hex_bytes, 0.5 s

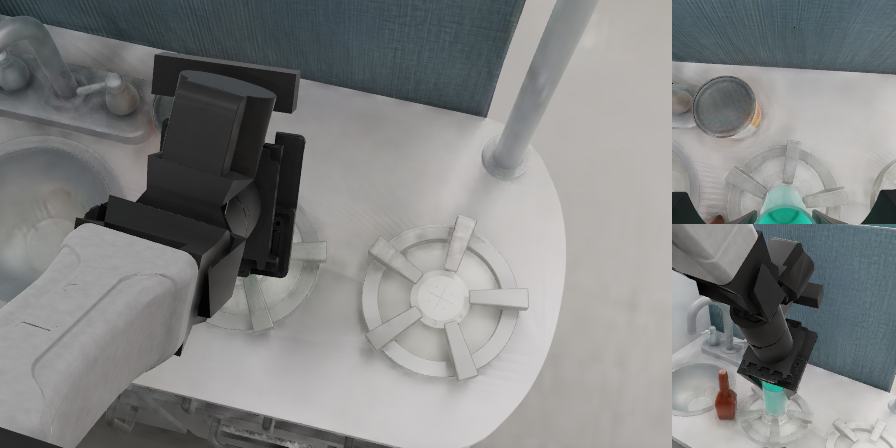R -77 752 232, 8 85 52, 99 0 -15, 45. Camera 820, 0 95 30, 100 0 0

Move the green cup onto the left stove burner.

7FF8007FE8047E8802FFF
